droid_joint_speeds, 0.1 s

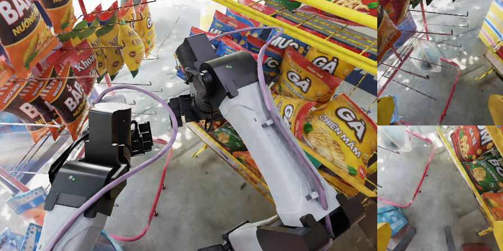R joints 16 78 99 -82 8 14, 281 -96 857, 49 -1 -87, 0 -100 1, 94. L joints -21 52 63 -45 -19 -12, 277 99 848, 84 2 -53, 1 -100 -1, 86. Camera -81 12 1272, 62 -14 -77, -21 -98 1

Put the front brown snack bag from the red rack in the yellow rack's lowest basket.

[-0.13, -0.11, 0.25, 0.02, -0.03, -0.07, 0.00, 0.28, -0.42, -0.93, 1.24, 0.26, 0.38, 0.21]
